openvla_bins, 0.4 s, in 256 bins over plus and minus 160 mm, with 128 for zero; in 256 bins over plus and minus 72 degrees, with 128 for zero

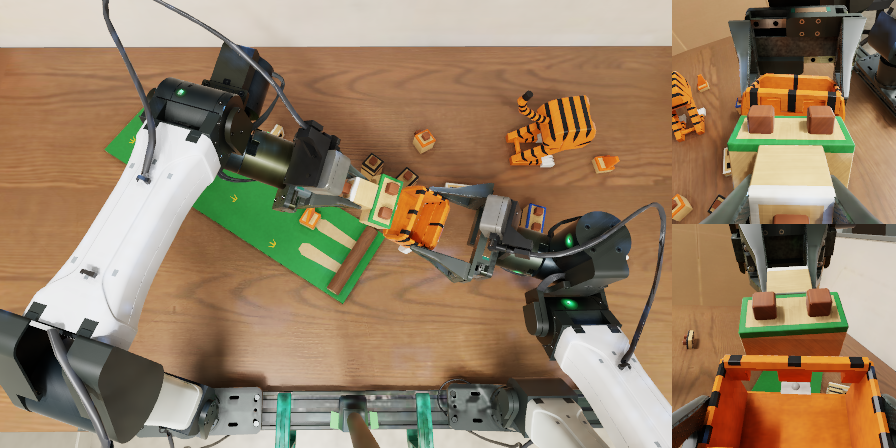R 120 -4 548, -94 -30 12, 32 -93 16, 78. L 24 -40 526, 90 31 32, -28 95 -13, 31. Camera 784, 0 -33 -95

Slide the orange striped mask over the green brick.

124 129 125 128 130 126 103 128 128 128 127 128 128 0
